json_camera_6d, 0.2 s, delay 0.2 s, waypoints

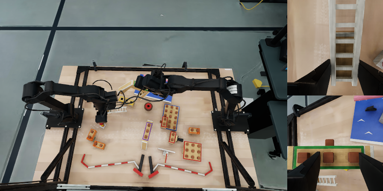R 10 -50 941, -46 -12 88, 83 30 48, 45. L -239 93 1034, 0 42 91, 9 90 -42, 31. Camera 1034, 0 -42 -91
{"right": {"position": [0.010, -0.050, 0.941], "rotation": [0.324, -0.945, 0.040, 0.826, 0.303, 0.475], "gripper": 0.045}, "left": {"position": [-0.239, 0.093, 1.034], "rotation": [0.996, -0.083, 0.039, 0.092, 0.903, -0.421], "gripper": 0.031}}

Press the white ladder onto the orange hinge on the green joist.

{"right": {"position": [0.011, -0.050, 0.942], "rotation": [0.325, -0.945, 0.039, 0.825, 0.303, 0.477], "gripper": 0.000}, "left": {"position": [-0.235, 0.094, 1.011], "rotation": [0.994, -0.100, 0.032, 0.104, 0.900, -0.423], "gripper": 0.000}}
